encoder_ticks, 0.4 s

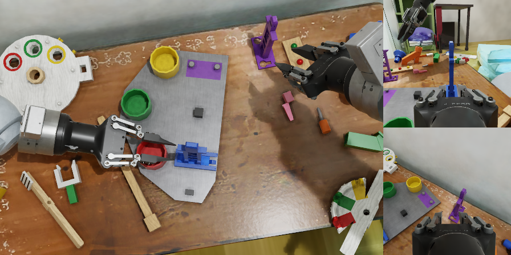R joints 10 33 -58 99 79 -41 1, 590 -149 151, 49 40 -77, 67 -75 4, 35. L joints 165 50 -78 -68 -82 -40 56, 450 51 73, -11 -95 -29, -99 12 0, 25. Camera 308 -7 864, 23 2 -97, 0 -100 -2
2165,2418,1384,3179,2942,1580,2064,35,3921,2612,1163,1270,1118,1590,2690,25

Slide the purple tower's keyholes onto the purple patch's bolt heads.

2247,2507,1306,3159,3290,1587,2431,36,3920,2612,1163,1270,1118,1590,2690,26
